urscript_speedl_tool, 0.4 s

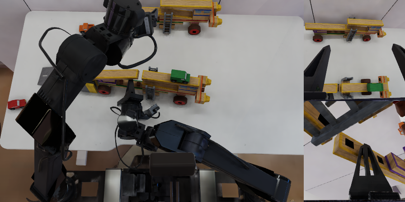R -70 834 354, 1 1 100, -49 87 0, 0. L -31 542 410, 25 51 82, 96 -26 -13, 85. Camera 954, 0 95 32, 100 0 0

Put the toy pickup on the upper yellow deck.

speedl(in_tool([0.000, 0.000, 0.000, 0.00, 0.00, 0.00]), a=5) # right
rq_move(255) # right
speedl(in_tool([0.075, -0.082, 0.038, 0.05, 0.15, 0.02]), a=5) # left
rq_move(29) # left
